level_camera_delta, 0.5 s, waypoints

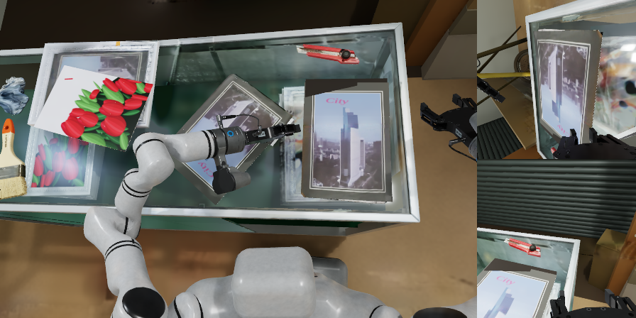R 316 737 289, -19 59 78, 97 0 23, 62. L 6 781 263, 79 55 29, -58 82 3, 25. Camera 849, -15 96 25, 99 15 0

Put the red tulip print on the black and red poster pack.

L493494497500500501501
